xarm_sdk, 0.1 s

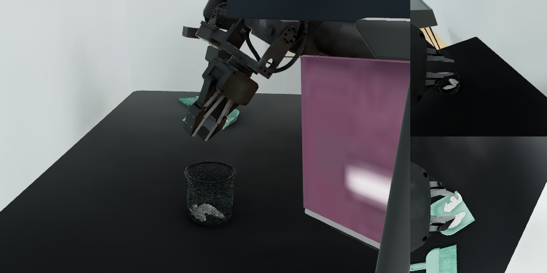R 255 -197 118, 20 13 -97, 50 -87 -1, 51. L 235 348 172, 54 15 -83, -56 -67 -48, 28. Camera 162 1009 401, 9 -94 -34, -100 -10 0
right.set_servo_cartesian([254.8, -197.1, 117.7, -179.3, -14.0, 29.6])
right.set_gripper_position(409)
left.set_servo_cartesian([235.2, 348.3, 171.8, -149.7, -16.2, -49.4])
left.set_gripper_position(224)

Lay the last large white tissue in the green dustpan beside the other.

right.set_servo_cartesian([262.6, -193.8, 126.8, -179.7, -14.8, 30.0])
right.set_gripper_position(416)
left.set_servo_cartesian([235.3, 348.2, 172.0, -149.7, -16.1, -49.4])
left.set_gripper_position(231)
